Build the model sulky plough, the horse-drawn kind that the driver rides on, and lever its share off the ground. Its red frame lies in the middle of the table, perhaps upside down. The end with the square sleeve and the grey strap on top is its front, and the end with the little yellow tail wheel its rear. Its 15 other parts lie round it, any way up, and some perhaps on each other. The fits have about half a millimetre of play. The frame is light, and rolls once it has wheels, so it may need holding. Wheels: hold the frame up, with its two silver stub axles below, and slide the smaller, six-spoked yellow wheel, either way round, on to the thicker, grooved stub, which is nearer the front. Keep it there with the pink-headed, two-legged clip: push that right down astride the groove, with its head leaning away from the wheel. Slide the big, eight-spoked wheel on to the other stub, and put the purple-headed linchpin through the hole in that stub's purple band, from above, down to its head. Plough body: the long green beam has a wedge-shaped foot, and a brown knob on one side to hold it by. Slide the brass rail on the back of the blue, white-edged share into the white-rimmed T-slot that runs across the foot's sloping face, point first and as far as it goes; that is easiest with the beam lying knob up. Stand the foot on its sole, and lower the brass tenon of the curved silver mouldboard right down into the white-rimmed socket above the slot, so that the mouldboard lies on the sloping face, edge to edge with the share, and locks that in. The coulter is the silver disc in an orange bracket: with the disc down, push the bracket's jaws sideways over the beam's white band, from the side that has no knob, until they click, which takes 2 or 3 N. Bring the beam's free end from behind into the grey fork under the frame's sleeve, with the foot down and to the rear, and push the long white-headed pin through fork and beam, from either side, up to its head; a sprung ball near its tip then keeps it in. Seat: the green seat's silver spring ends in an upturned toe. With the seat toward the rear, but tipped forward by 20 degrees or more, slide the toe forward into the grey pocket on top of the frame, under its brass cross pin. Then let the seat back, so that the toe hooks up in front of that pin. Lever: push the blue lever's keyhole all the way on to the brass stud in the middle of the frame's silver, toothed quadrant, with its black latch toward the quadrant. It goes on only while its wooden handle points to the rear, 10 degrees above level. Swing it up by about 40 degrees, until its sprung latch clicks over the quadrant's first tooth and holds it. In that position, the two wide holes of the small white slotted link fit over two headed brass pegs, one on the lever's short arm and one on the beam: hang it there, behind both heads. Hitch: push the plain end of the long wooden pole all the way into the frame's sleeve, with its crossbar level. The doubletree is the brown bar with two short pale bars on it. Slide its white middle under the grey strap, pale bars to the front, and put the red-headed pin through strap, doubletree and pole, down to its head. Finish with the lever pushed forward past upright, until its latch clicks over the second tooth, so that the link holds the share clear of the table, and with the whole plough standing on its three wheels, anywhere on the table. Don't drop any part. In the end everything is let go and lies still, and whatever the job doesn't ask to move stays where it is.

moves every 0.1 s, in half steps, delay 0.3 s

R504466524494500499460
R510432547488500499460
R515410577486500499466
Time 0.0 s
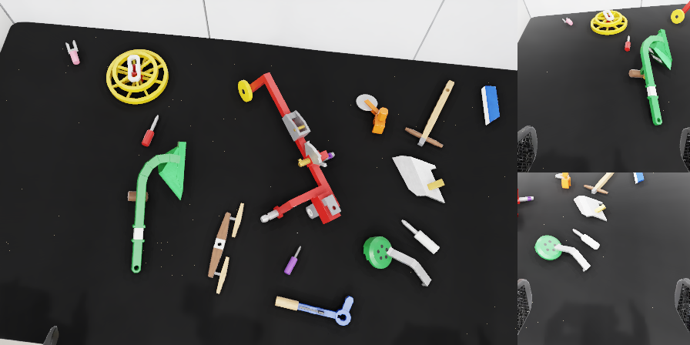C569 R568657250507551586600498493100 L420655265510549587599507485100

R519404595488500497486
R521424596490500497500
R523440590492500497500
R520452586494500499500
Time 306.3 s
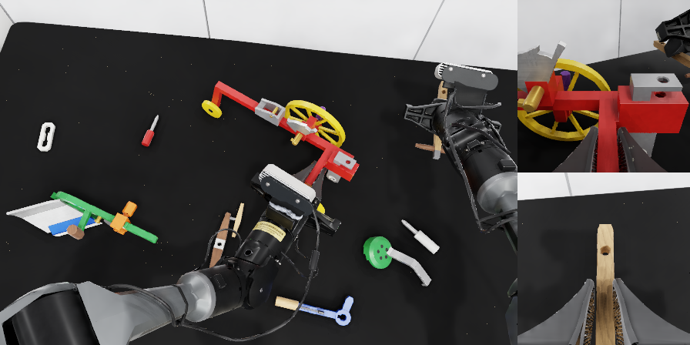C569 R573685354514573568598499481011 L519678324552525581584500446012

R464464439502454498490
R458466442502452500490
R456474440500450500490
R456482436498450500490
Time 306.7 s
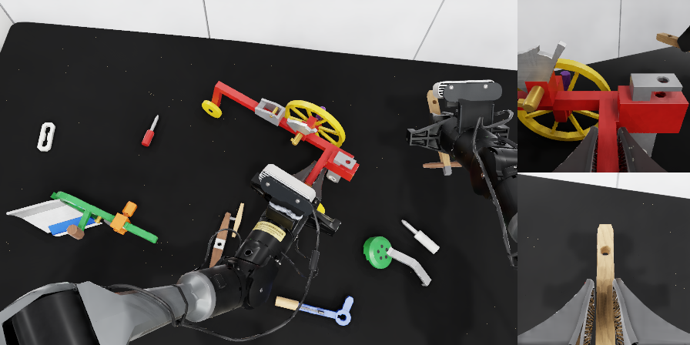C569 R568678345495572569600499508011 L519678324552525581584500446012

R456488434498450502490
R454488434500450502490
R452490434500450502490
R451494432500450502490
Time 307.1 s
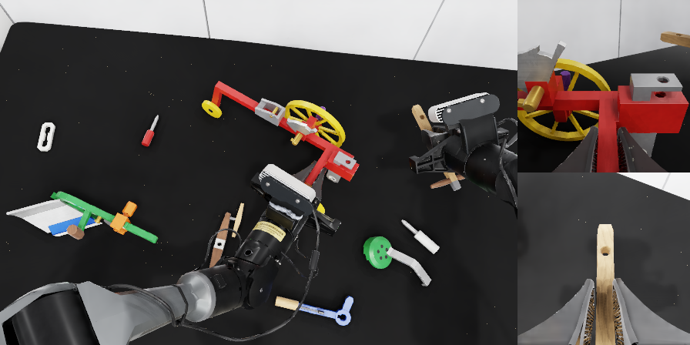C569 R562674337480572567595498532011 L519678324552525581584500446012

R453498432498450502490
R454500434498452504490
R465498449498466504490
R468498457500470504490
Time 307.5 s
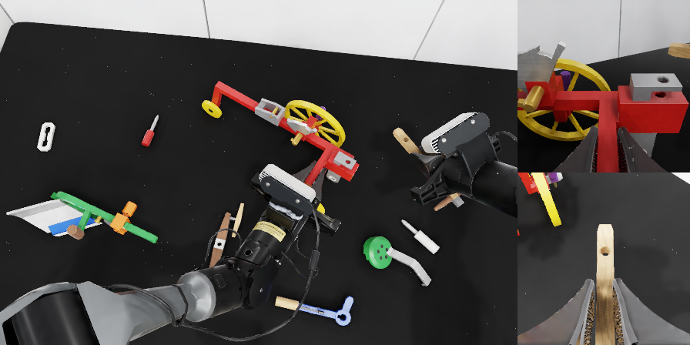C569 R556673327461572557581497558011 L519678324552525581584500446012

R472498460500474504490
R472500460500474504490
R475500464499478506490
R479496472499484506490
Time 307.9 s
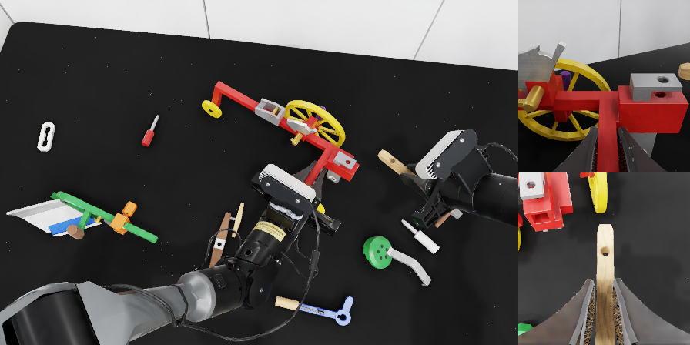C569 R551674320451573548568497573011 L519678324552525581584500446012

R482494476499486506490
R480496476499486506490
R480496476501486506490
R480496478501488506490
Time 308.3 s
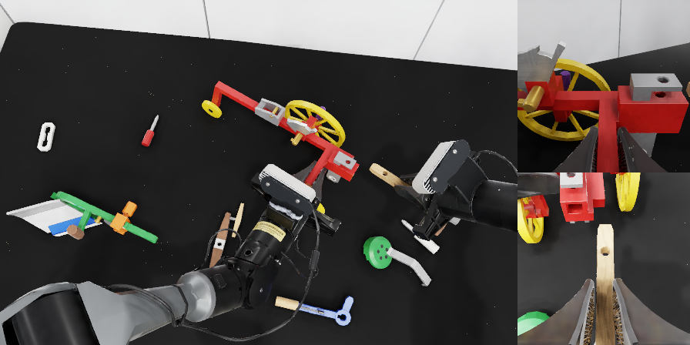C569 R549675316446573542559497580011 L519678324552525581584500446012

R481496486499492506490
R481494492499496506490
R483492494499498506490
R485494493
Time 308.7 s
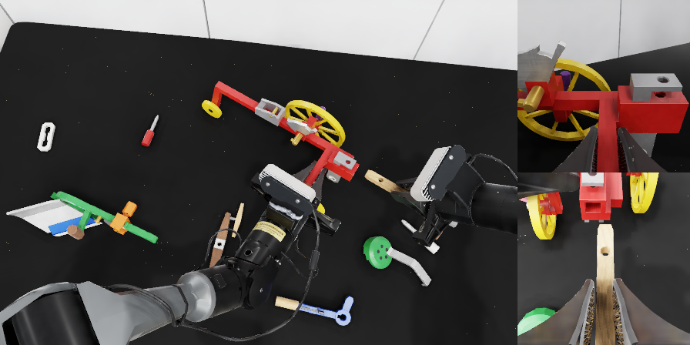C569 R547675314443572539554497584011 L519678324552525581584500446012

R485494493
R485494493
R485494493
R487494493
R491496493
R495498494
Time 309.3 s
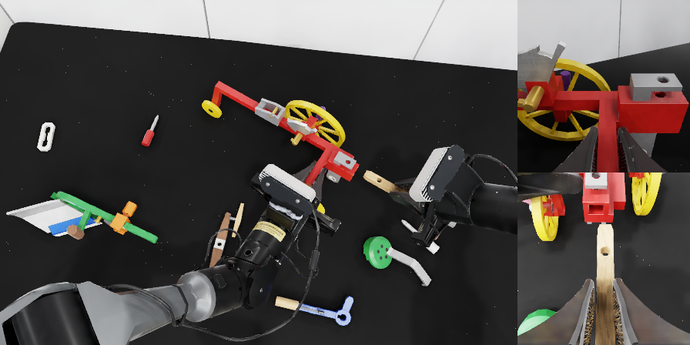C569 R546675314442572539554498584011 L519678324552525581584500446012

R498498496
hold
hold
hold
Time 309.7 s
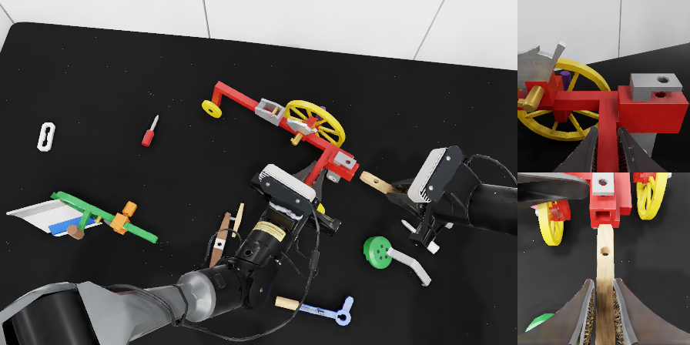C569 R545674313441571538554499584011 L519678324552525581584500446012

hold
R498502500
R496502500498498500490
R494502503
R494500505
R495500507
R495502509
R499502510
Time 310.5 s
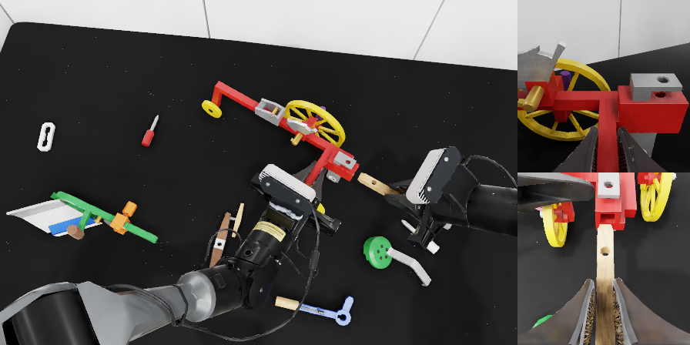C569 R544674312440571537553500585011 L519678324552525581584500446012

R503500510
R505500512
R505502510
R505502510
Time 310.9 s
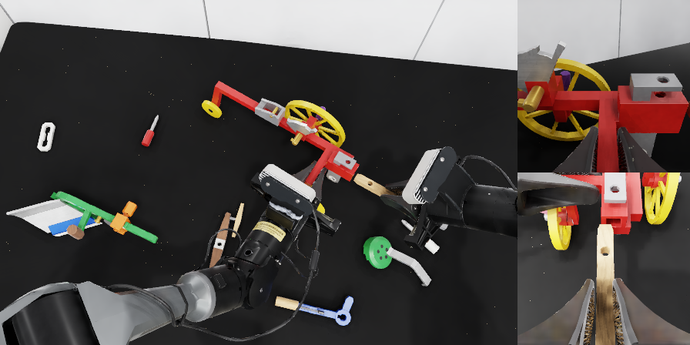C569 R543674312440571537552500585011 L519678324552525581584500446012

R505504508
R503504506
R502502504
R502502502
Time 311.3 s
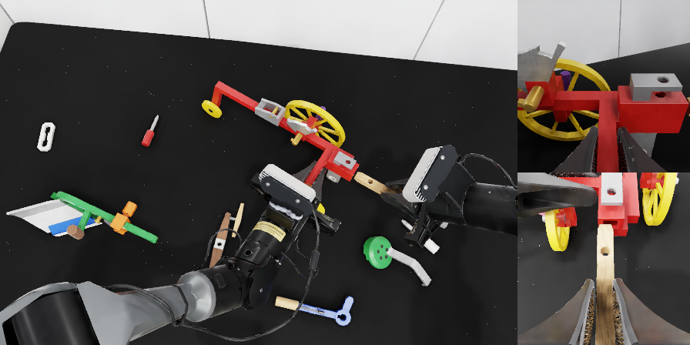C569 R543674313440571537552500585011 L519678324552525581584500446012

hold
hold
R502502502
R500502504500502502490
hold
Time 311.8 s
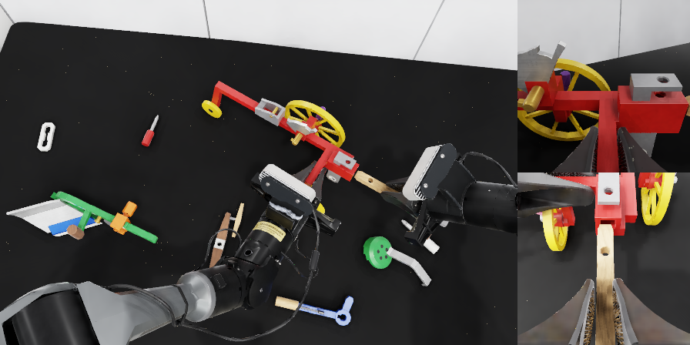C569 R543674313440571537553500585011 L519678324552525581584500446012

hold
hold
hold
R498498500
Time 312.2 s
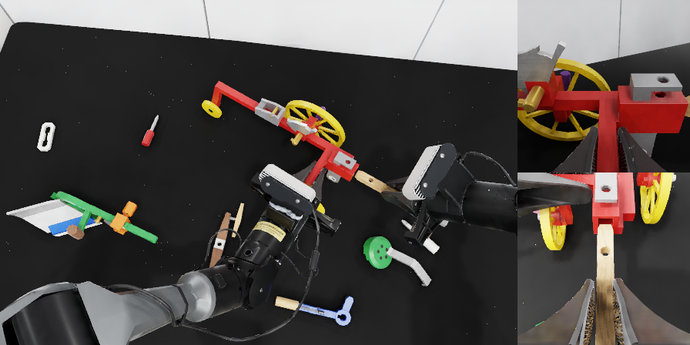C569 R543674314440571537553500585011 L519678324552525581584500446012

R498496500
hold
hold
hold
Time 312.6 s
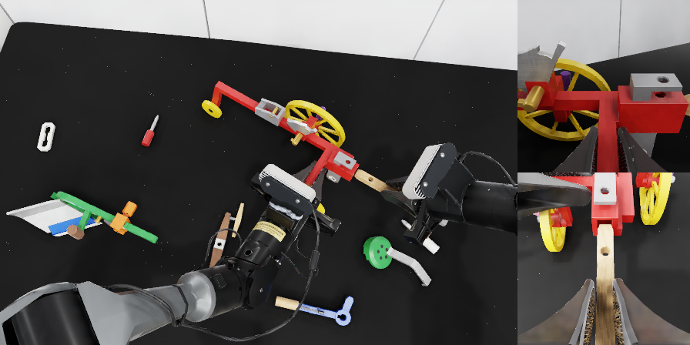C569 R543674314440571538553500585011 L519678324552525581584500446012

hold
R498498500
R496498500
R494498503
R492498503
R492498505
R494498505
R495498507
R493498507
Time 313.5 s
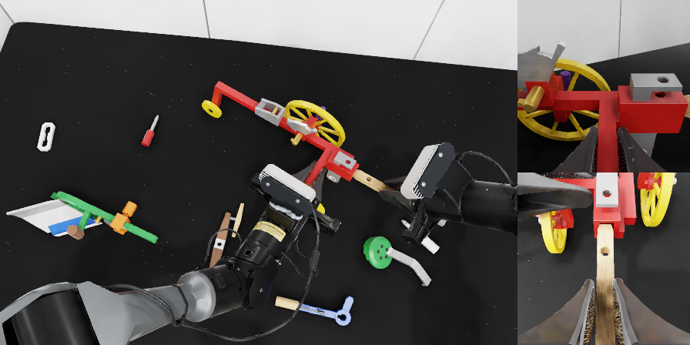C569 R542674314440571537553500585011 L519678324552525581584500446012

R494500505
R496500504
hold
hold
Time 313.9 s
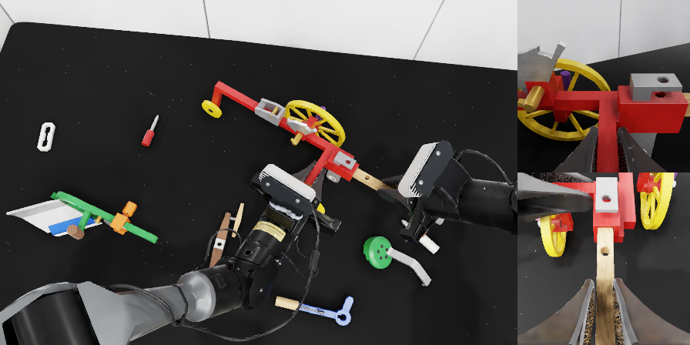C569 R542674314440571538553500585011 L519678324552525581584500446012

R492500505
R489500507
R485500509
R485500509
R485500509
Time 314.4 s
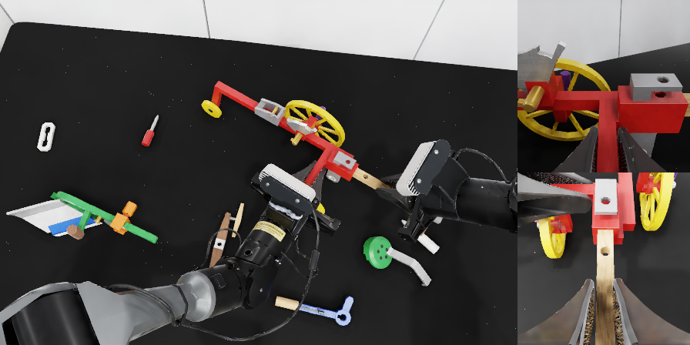C569 R541674315440571538553500585011 L519678324552525581584500446012

R485500509
R483498512
R483500512
R485500509
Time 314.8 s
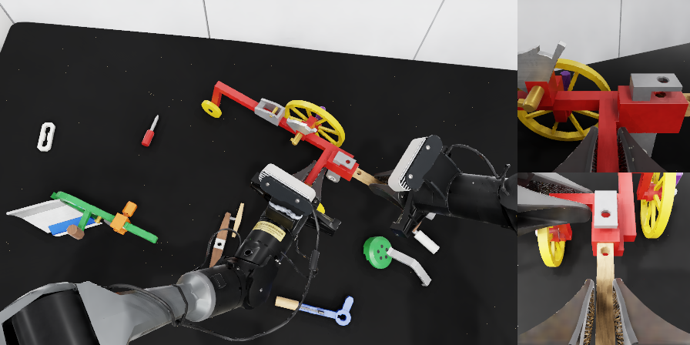C569 R539674317440571538553500585011 L519678325552525581584500446012

R487500509
R491500507
R491500507
R489500507
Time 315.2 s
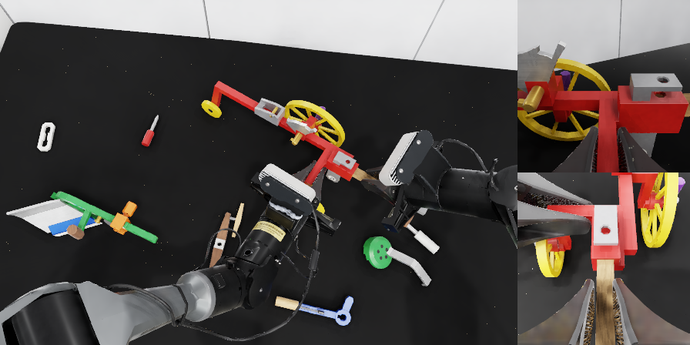C569 R536674318440570538554501584011 L519678325552525581584500446012

R491500507
R494500503
hold
hold
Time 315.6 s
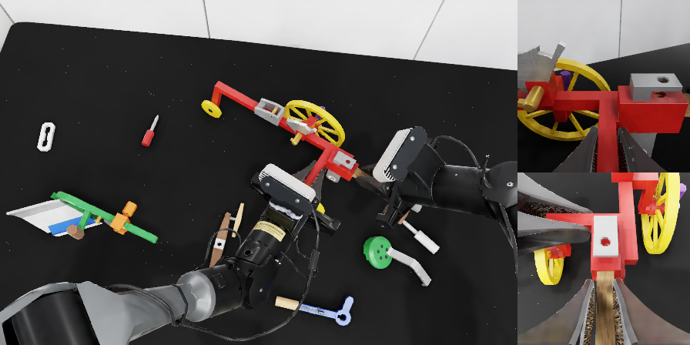C569 R534674320440570538554501584011 L519678325552525582584500446012

hold
hold
hold
hold
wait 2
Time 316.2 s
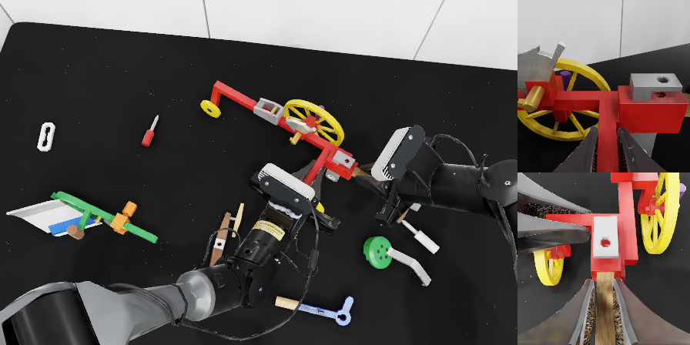C569 R534674320440571538554501584011 L519678325552525582584500446012

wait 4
R500500500500498500514 L502500498502502500514
R500500500500498500510 L502500498502502500514
R500500500500500500507 L502500498500502500510
R504502500 L496512502
R506502499 L492516505494496501500
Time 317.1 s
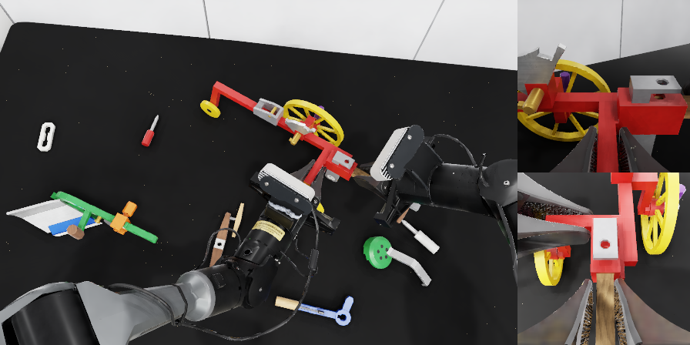C569 R533674320440571538553500585018 L519677324553524582584501446019

R504502500 L492516505494496501500
R504502500 L492514505494498501500
L494514505
R508496495 L491510495
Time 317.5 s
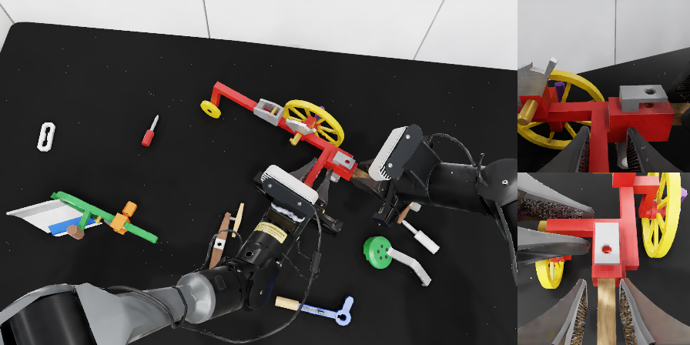C569 R533674320440571538553500585021 L520676324554522581583502444024

R511490493 L489506485
R519482488 L481500472
R521476486 L479490464
R519474484 L481484464
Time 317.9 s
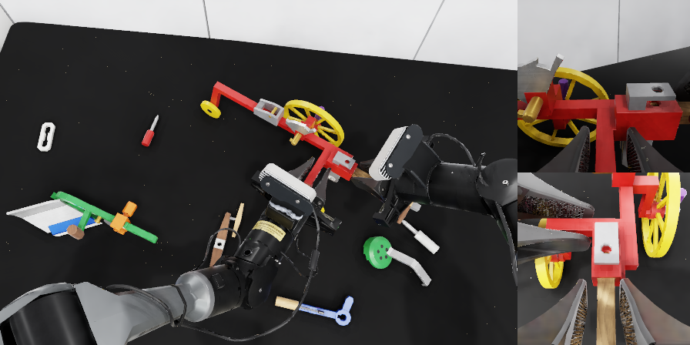C569 R533674320440571538553500585021 L519676325553523582584501445024

R513478489 L486486475
R511478491 L486488481
R511480491 L486488483
R511478491 L486488483
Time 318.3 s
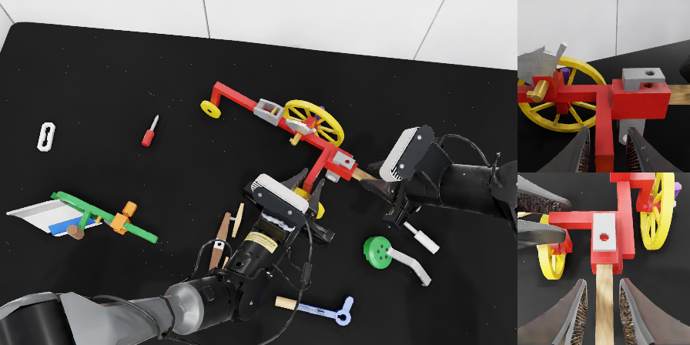C569 R536672318440571537553501585021 L517676319553526581583500445024

R511476493 L486486483
R511478493 L486488483
R511478493 L486488483
R511480493 L489490485
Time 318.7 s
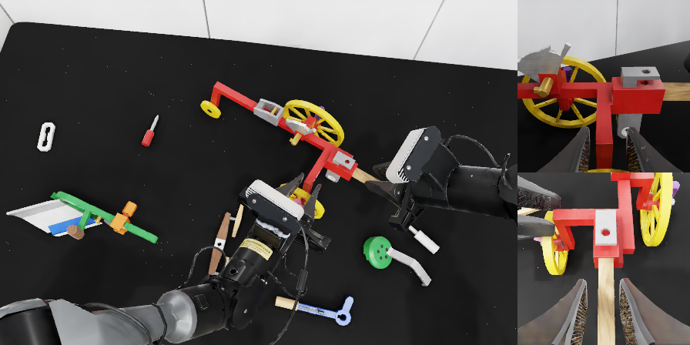C569 R538670317440571537553502585021 L515675317553526581583500445024

R508482495 L493492489
R506484497 L495494494
R504486498 L496494496
R502488498 L496494496
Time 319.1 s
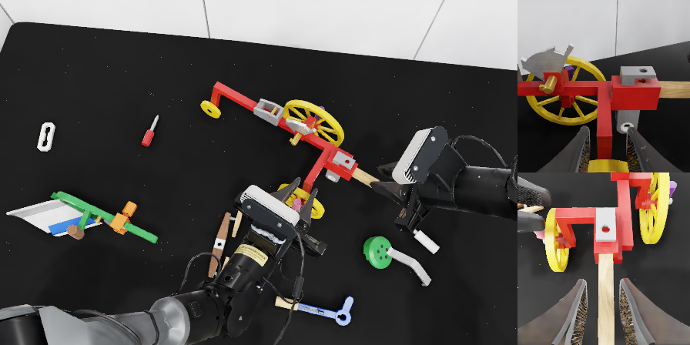C569 R539669316440571537553502585021 L513674315553525581584499445024

R502488498 L496494496
R502488498 L498496498
R502490498
R502494500
hold
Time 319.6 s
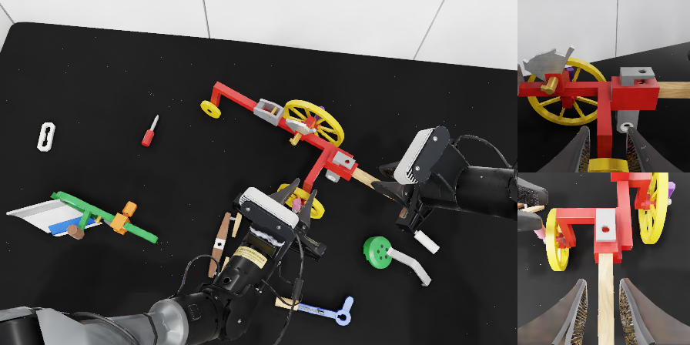C569 R539668316440571537553501585021 L513673314553525581584500445024

hold
hold
hold
R490496481499498490500 L488486523500496498500
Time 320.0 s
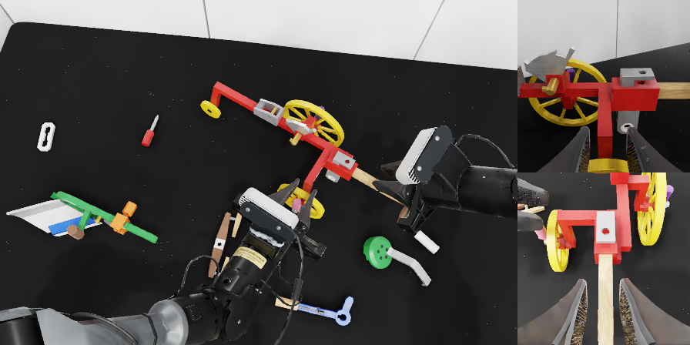C569 R539667316440571537553500585021 L513673314553524581584500445024

R480494462498494480500 L476472548501492494500
R471494448497494472500 L470462565501490492500
R476502458498496478500 L479468554501492494500
R478508458496496476500 L481464552501494494500
R476512454496496474500 L477462554501496494500
R471512448497496470500 L470456563501494494500
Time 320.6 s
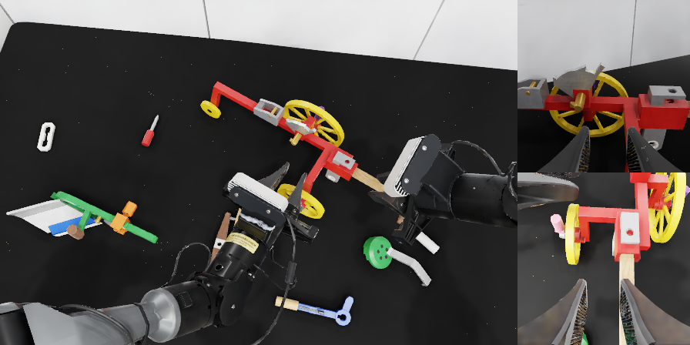C569 R536665310446576535550496587021 L508669321549522584587499450024

R480512462498498478500 L477464550502496496500
R480516462498498478500 L474462549502496496500
R476522456498496476500 L470460549502496496500
R469526447497496472500 L463454556504494496500
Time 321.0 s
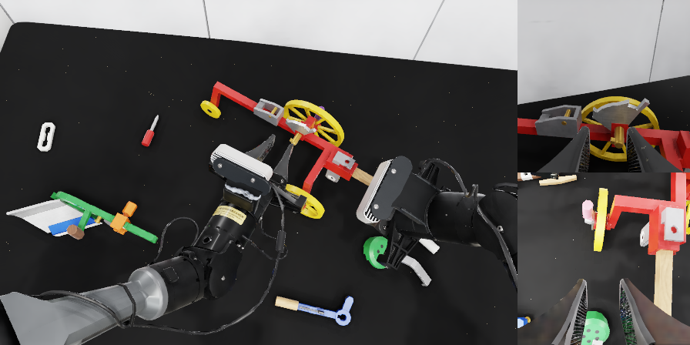C569 R532665302456584531546491589021 L503664330545520587589497455024

R478522462500498478500 L472462545504496496500
R478530458500496476500 L474464541504496498500
R471540448497494472500 L472466539502496498500
R469546445497494470500 L472466539502498498500
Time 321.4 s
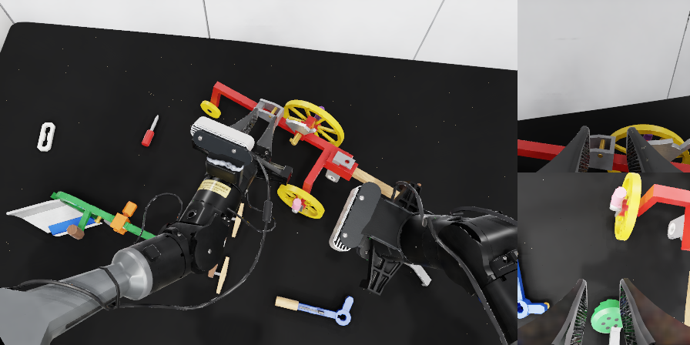C569 R528667295467590529541486590021 L497658338541517589591495459024

R471554443497494468500 L482474526
R472562442497494468500 L493484515
R474568442495494468500 L503492506
R482556457496496474500 L506494503
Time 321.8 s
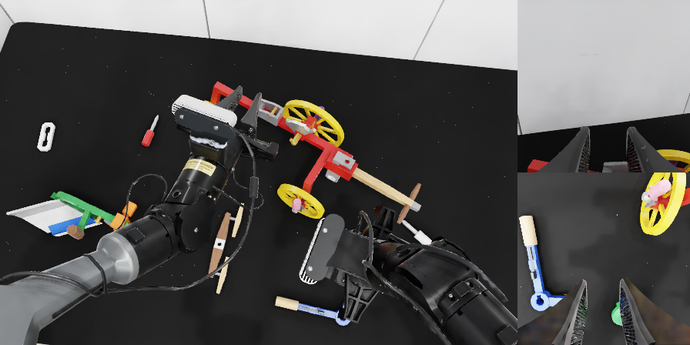C569 R524671288478593528537481591021 L492654344539516591592494462024

R487550465496496478500 L506492503
R487548467496496480500 L506492503
R489546469496494480500 L504494504
R491544471496496482500 L502498502
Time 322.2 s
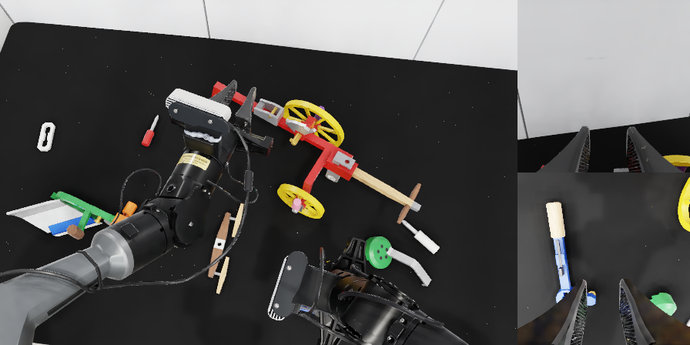C569 R519678279493596527530477592021 L490653345538515591592495462024

R496538476497496484500
R496534480497496488500
R498530482497496488500
R498530482497496488500
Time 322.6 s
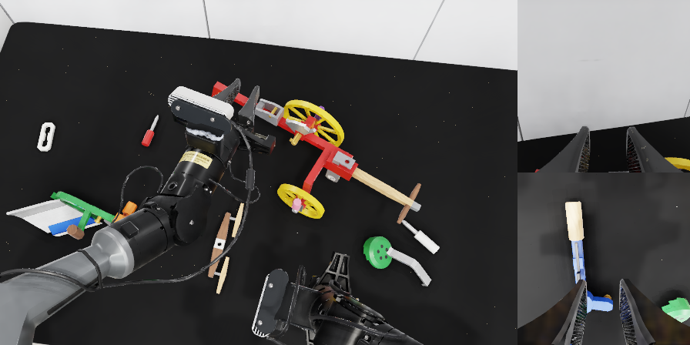C569 R516683275498596526527475593021 L492652345540515591592495461024

R498530482497496488500
R500530482497496488500
R503526486497496490500
R503520490497498492500
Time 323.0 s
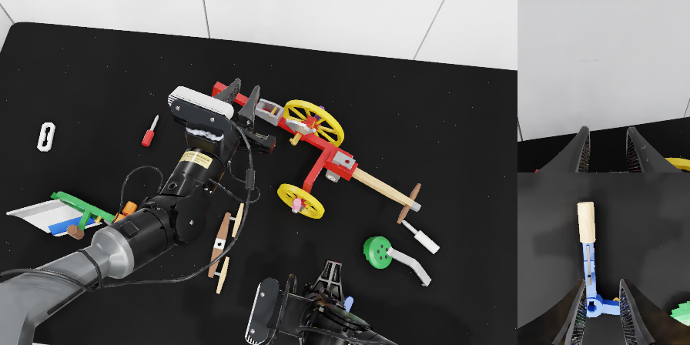C569 R515685273502597526525475593021 L492652345540515591592494461024

R505518491497498492500
R505516491497498492500
R503516494497498494500
R503516494497496494500
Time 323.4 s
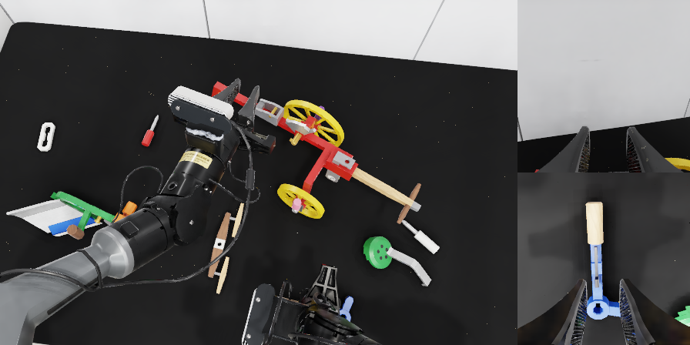C569 R515687271504597525524474594021 L492652345540515591592494461024

R504512496
R502508496
R500504498
hold
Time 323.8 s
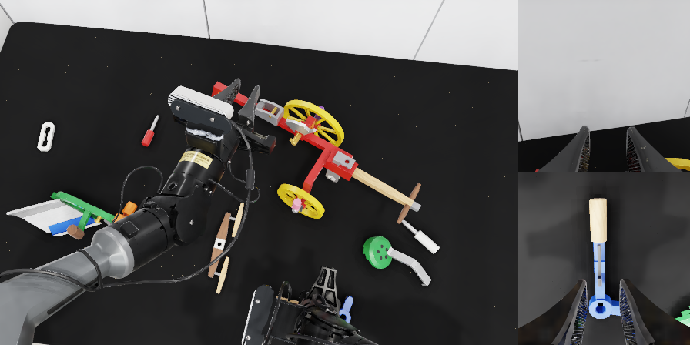C569 R515688271506597525524475594021 L492652345540515591592494461024

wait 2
R500518504
R503534508
R501542510
R499528510
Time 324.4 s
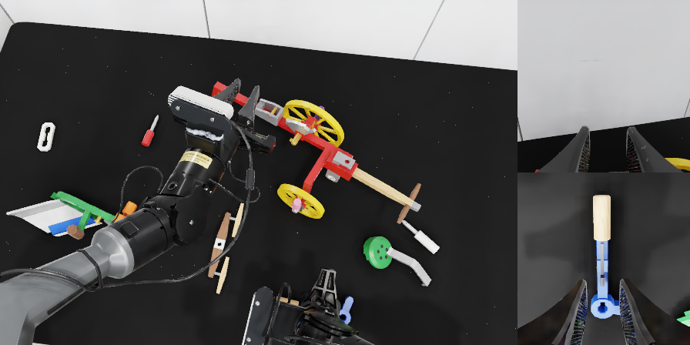C569 R515689270507597524523475594021 L492652345540515591592494461024

R497522510
R499518510
R499520510
R499518510502502504500
